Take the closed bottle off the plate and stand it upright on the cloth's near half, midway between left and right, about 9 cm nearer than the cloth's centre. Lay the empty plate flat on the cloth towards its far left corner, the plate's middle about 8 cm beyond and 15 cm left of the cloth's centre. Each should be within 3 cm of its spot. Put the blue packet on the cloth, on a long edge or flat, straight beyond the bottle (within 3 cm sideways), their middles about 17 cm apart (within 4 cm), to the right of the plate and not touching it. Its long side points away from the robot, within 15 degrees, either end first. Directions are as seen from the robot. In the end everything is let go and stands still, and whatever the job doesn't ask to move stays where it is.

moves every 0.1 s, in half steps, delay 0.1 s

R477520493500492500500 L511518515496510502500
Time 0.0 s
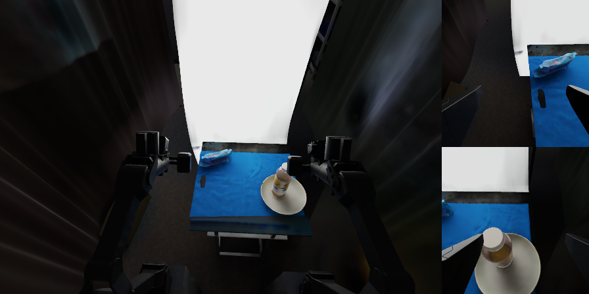C548 R577638358503565576600499496086 L454638363506565575600500493087

R455538487502484501500 L519536530490520505500
R444548485502480501500 L535562554485536508494
R445546484503482500500 L544576568482544511494
R468526491501490498500 L550584576481550513494
R491508498 L550586576481550513500
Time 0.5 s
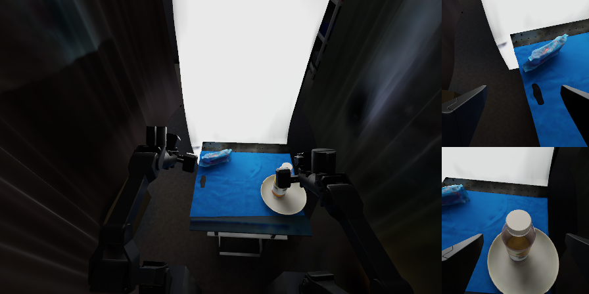C548 R567647355494565576600500508086 L460649373518573566596502472076

R503496500 L552588577479552511493
L550588576479552511500
L549584575479550511494
L547582573481548513500
L536566559485538508500
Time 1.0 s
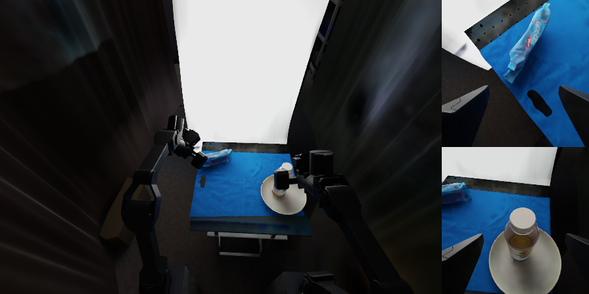C548 R566649355493565576600500510086 L473671392535585540574501433072

L527552545489530506500
L514524523495516503500
L505508507
hold
hold
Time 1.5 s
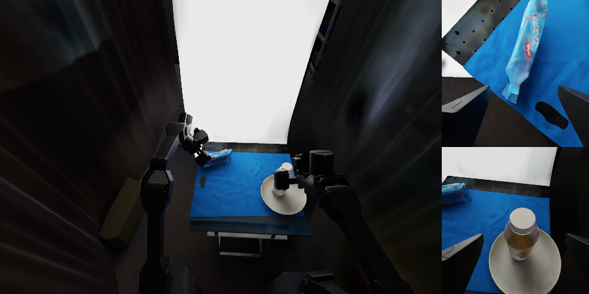C548 R566648355493565576600500510086 L479682400538589524557497418070

hold
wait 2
R499510513500500500493
R500522527500500500493
R497536540500500500489 L509522508499510502500
R494540543500500500493 L519546514496522505500
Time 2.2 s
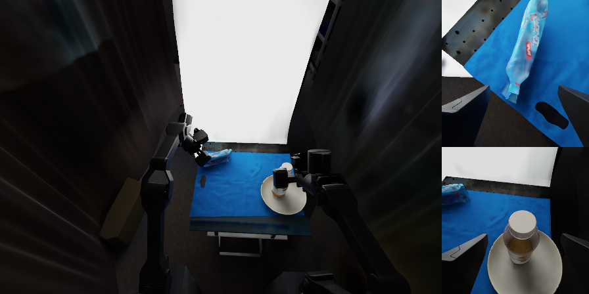C548 R566651358493565576600499510075 L479683401538589523557497418070

R495534539500500500494 L524556518496524505500
R498528533 L525554520499522504500
R497524527 L521546516500512503500
R497524524 L514542512
R498514514499500502460 L508524507500500500460
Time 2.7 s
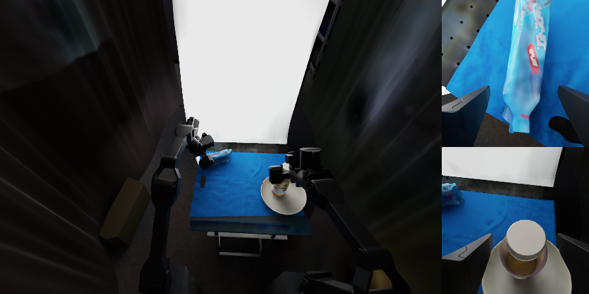C548 R565658366493565576600499510067 L484694404539591515543497410070

R499506504499500502460 L503510503500500500460
R500502500500500500460 L499500502500500500460
R500502500500500500463 L499500502500500500466
R500502500500500500464 L499500502500500500477
R500500500500500500464 L499500502500500500479
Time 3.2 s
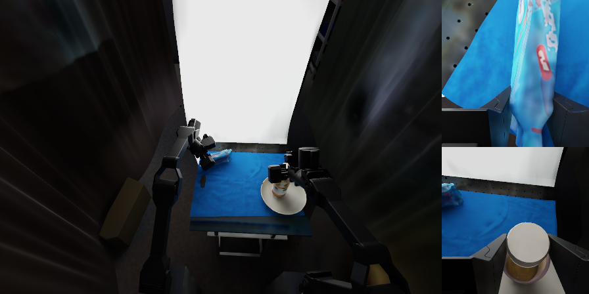C548 R565660368493565576600500510036 L485697405539591515543497410022

L500500500500500500479
L500498500500500500479
hold
hold
hold
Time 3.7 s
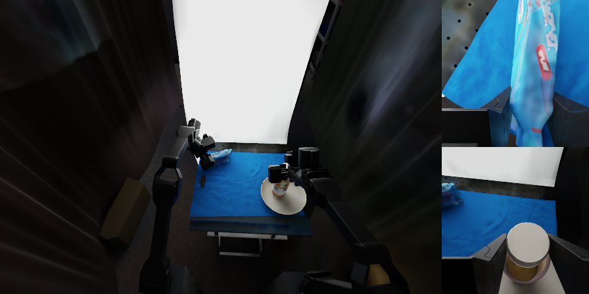C548 R565660368493565576600500510036 L485697405539591515543496410022

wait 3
R501478496 L507474498500494500490
R504456490 L514450496500488500490
R508430497 L548444481500462500490
R513414509502502501490 L581456465500440500490
R519442557502506501490 L602478457501426498490
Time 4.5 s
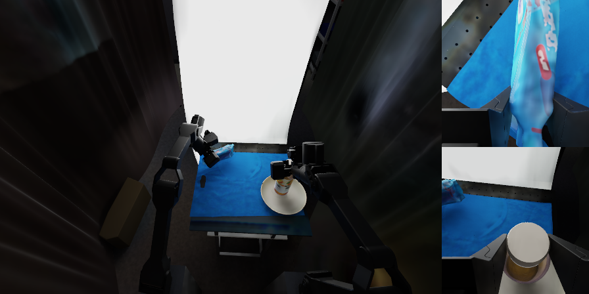C548 R566651367493566575600500509036 L491689403535591521558497419021

R523478598502508501490 L602494454501424498490
R526504619500508500490 L599500454500422500490
R528506620501506498490 L600500452502422501490
R527508617501506498490 L599506460502426501490
R526508616503508500490 L594516466500430500490
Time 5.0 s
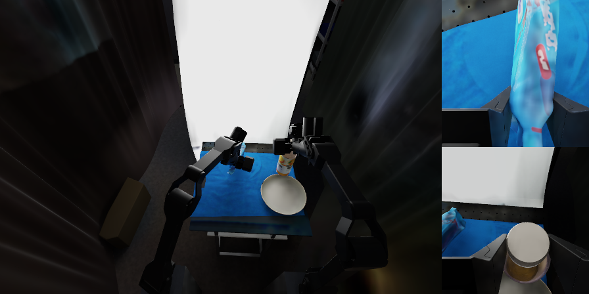C548 R572649392498566575600500503036 L517688391511591539596501471021

R519504591502506501490 L559534491500458500490
R514502569 L530546508500486500490
R507498535 L508544518
R504498511 L508528512
L503510505
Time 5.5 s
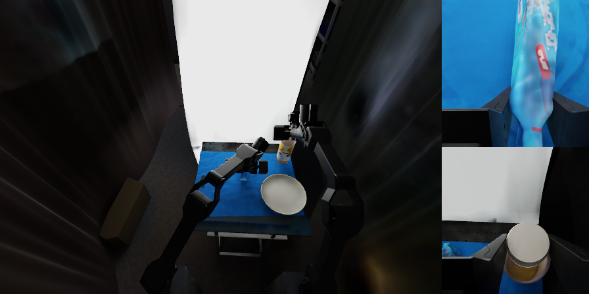C548 R576651409500566575600500500036 L528697390499591541600503495021

R499496502 L502506501
R499494502
R500494500
hold
hold
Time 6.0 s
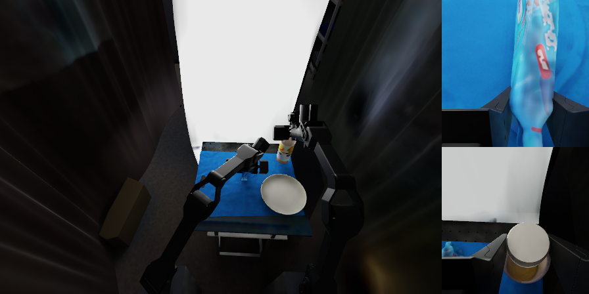C548 R576651409500566575600500500036 L529697390500591541600503495021

hold
hold
L500500500500500500529
L500500500500500500529
L500500500500500500526
L500498500502500501505
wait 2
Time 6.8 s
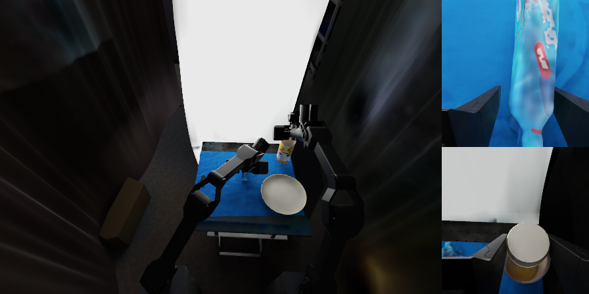C548 R576651409500566575600500500036 L528698390499591541600503495048

hold
hold
L501476490500500500506
L499454483500500500506
L501430469500498497507
L503418460498496493500
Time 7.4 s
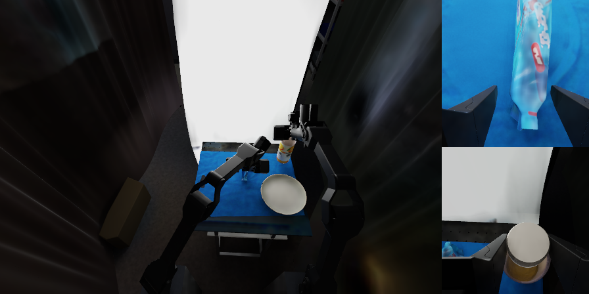C548 R576651409500566575600500500036 L528694389499591541600503495055

L515434428493486472491
L529456403487476454489
L538494387481470443487
L541514384476468439500
L538538390474470442492
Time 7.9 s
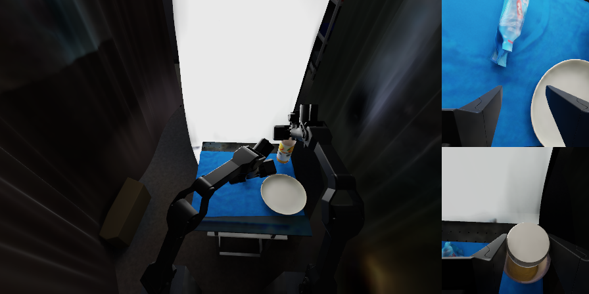C548 R576651409500566575600500500036 L535680367521591535595472515036

L536554393470472447507
L527550417476480460500
L520536441483486471500
L511516472492494485500
L502506491
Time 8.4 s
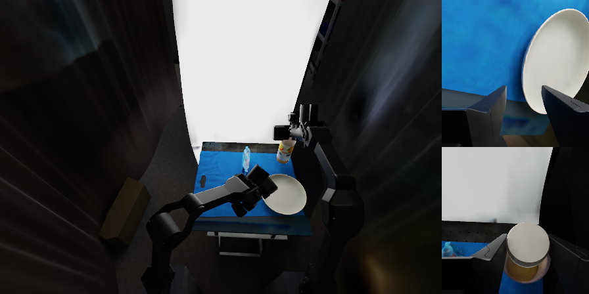C548 R576651409500566575600500500036 L541690346547585525575447541036

hold
hold
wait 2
L515518508500500500494
L528536514500500500494
L534544516500500500495
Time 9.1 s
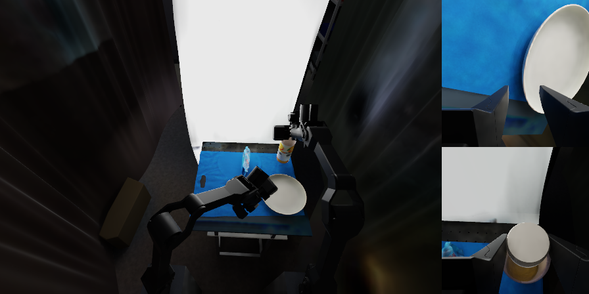C548 R576651409500566575600500500036 L543693347548584525574446541029

L534546516
L528540514
L521534513
L510518506500500500473
L503506503500500500473
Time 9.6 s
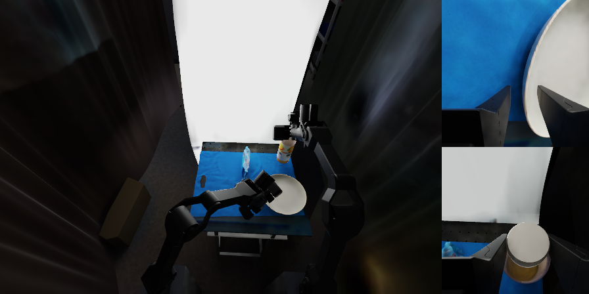C548 R576651409500566575600500500036 L549702349548584524574446541027

L500500500500500500488
L500502500
hold
hold
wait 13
L490474496
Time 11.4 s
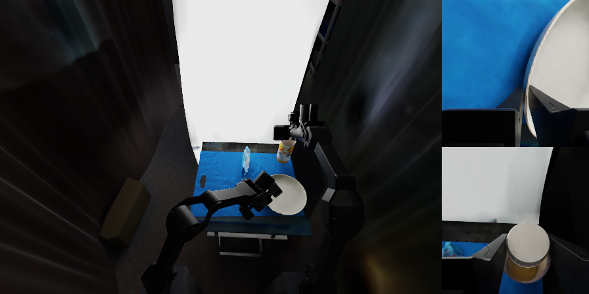C548 R576651409500566575600500500036 L550703350548584524574446541004

L482452490
L472428486500498500497
L468418485
L466412484
L468410482501498498497
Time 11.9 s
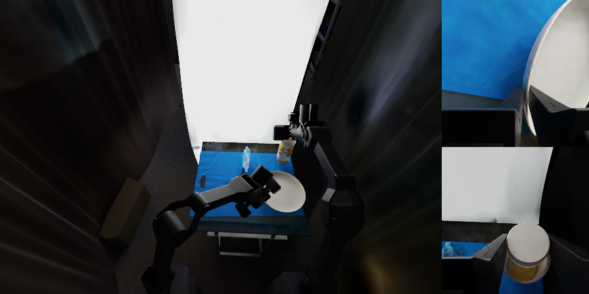C548 R576651409500566575600500500036 L545691347547585524574447542004

L454414492500494500497
L441416501500494500497
L416442532500488500497
L401468555501484498497
L391490572502482501497
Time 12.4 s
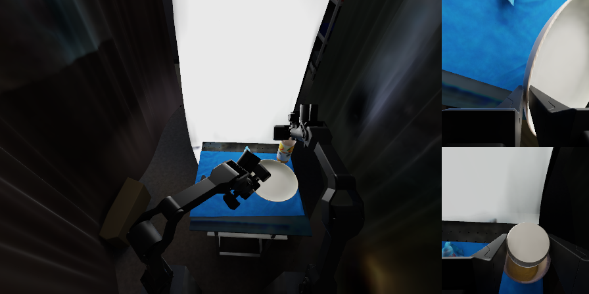C548 R576651409500566575600500500036 L530670350546585528570447547004

L391496575502482501497
R483502480500496500490 L390498577500482500497
R465502461500492500490 L390498577500482500497
R437504432500482500490 L390498577500482500497
R421504412500476500490 L390496577500482500497
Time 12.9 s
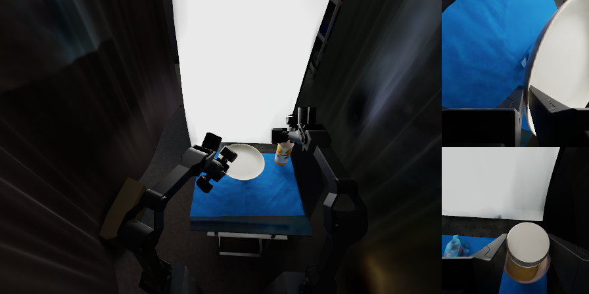C548 R571651404497566575600500504036 L502669369541585535562447558004

R413506399500474500490 L396504573501484498497
R413504399500474500490 L401512570501484498497
R413504399501474498490 L431540548500488500497
R411504398500474500490 L457562531500492500497
R411504398500474500490 L484576512
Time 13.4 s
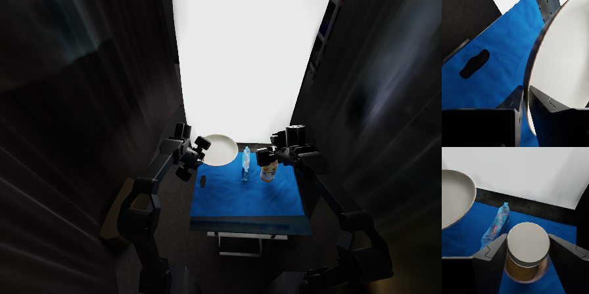C548 R549651379480565573596500526036 L480675384536584540553446566004

R410500400500474500490 L493576505
R418512412500476500490 L499574502
R426522424498480499490 L500574500
R452540466498488499490 L498570499
R476548503 L498568499
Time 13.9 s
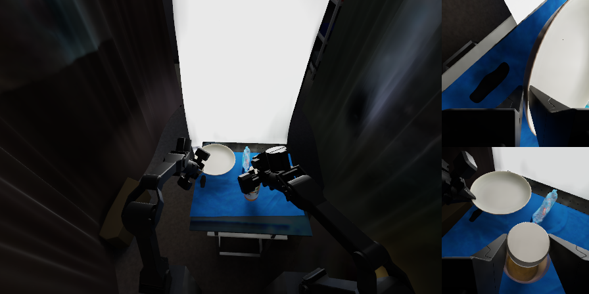C548 R530652358466565568589500545036 L478692385536584540552446566004

R494542516 L500546500
R494528510 L500530500
R498516506 L502512501
R499506502 L500504500
hold
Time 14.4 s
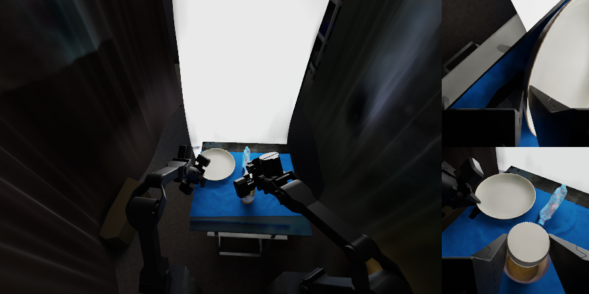C548 R527660359465565567589500546036 L478703385536584540552446566004

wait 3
R500500500500500500522 L500500500500500500514
R500500500500500500522 L500500500500500500514
R500500500500500500521 L500500500500500500513
hold
hold
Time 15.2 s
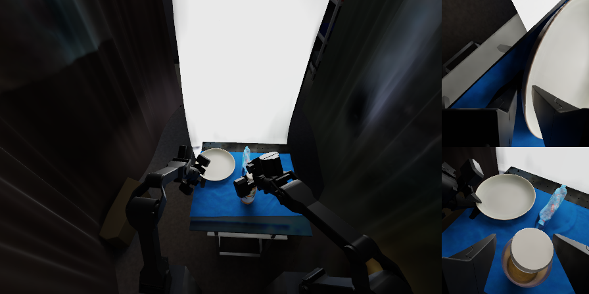C548 R527660359465565567589500546059 L478703385536584540552446566016

hold
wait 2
R510484482500500500507 L491474489
R519466463500500500507 L482450479
R529440443500500500512 L471418466500500500505
R535422433500500500507 L465404458500500500505
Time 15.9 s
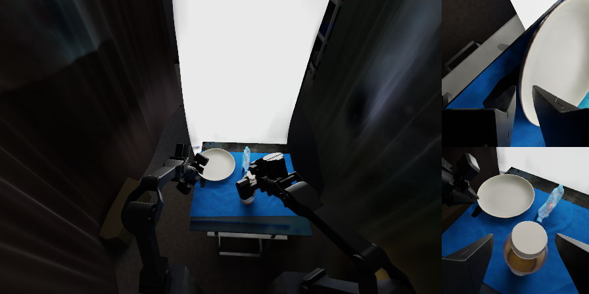C548 R528657356465565567589500546064 L477698383536584540552446566017

R530426441 L469410465
R524440455 L474428472
R511468478 L488464484
R504488493 L497488495
hold
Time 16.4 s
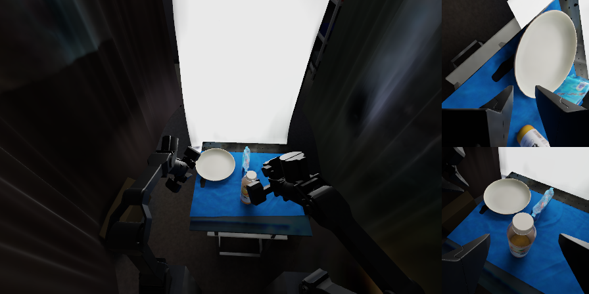C548 R535641344465565568589500546072 L470679375537584540552446566023

hold
hold
hold
hold
hold
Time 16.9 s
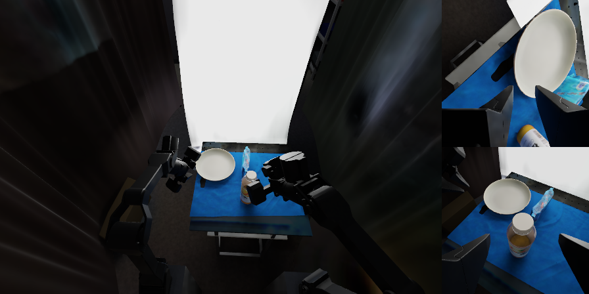C548 R535641344465565568589500546072 L470679375537584540552446566023

hold
hold
hold
hold
hold
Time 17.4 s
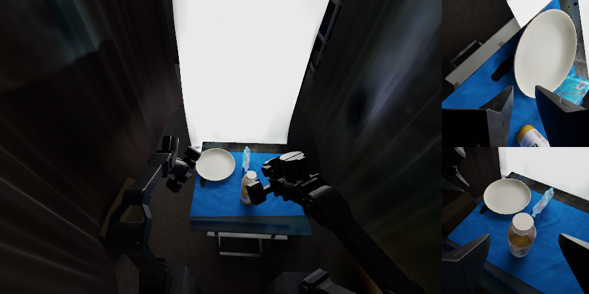C548 R535641344465565568589500546072 L470679375537584540552446566023

hold
hold
hold
hold
hold
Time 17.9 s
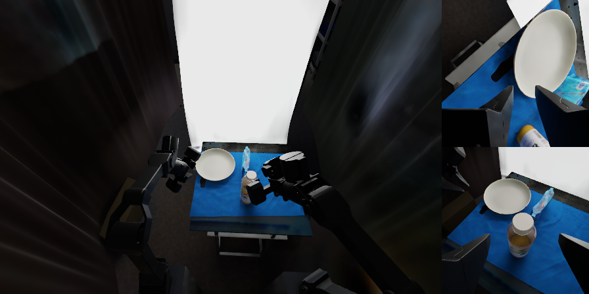C548 R535641344465565568589500546072 L470679375537584540552446566023

done
